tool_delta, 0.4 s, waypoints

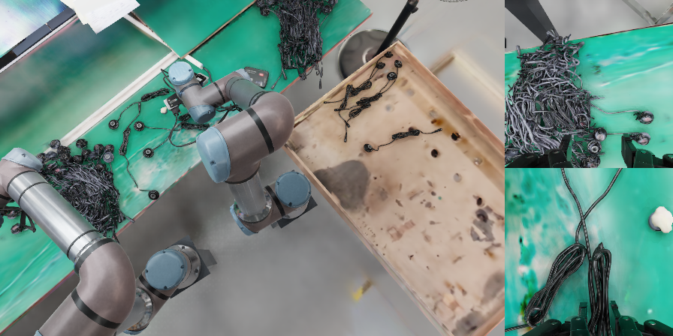R -222 1340 539, 0 100 -1, -50 1 86, 26. L -721 1112 144, 0 100 -1, -85 0 -53, 56. Camera 1508, 0 97 23, 100 0 0

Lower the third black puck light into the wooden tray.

R522493398500500500474 L500500500500500500499
